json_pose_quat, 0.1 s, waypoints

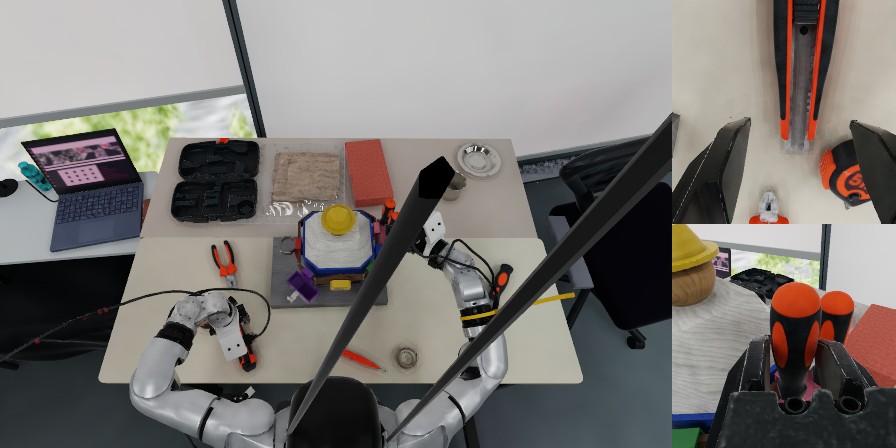R 419 -132 236, 66 72 -19, 73 -68 -6, 25. L 237 240 55, 1 -1 -100, -40 92 -1, 52. Camera -2 0 981, 49 -1 -87, -1 -100 0
{"right": {"position": [0.419, -0.132, 0.236], "rotation": [0.275, -0.716, -0.287, -0.575], "gripper": 0.025}, "left": {"position": [0.237, 0.240, 0.055], "rotation": [0.003, -0.206, 0.979, -0.004], "gripper": 0.052}}

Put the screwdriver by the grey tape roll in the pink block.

{"right": {"position": [0.420, -0.131, 0.213], "rotation": [0.264, -0.716, -0.296, -0.574], "gripper": 0.000}, "left": {"position": [0.237, 0.240, 0.056], "rotation": [0.001, -0.209, 0.978, -0.004]}}
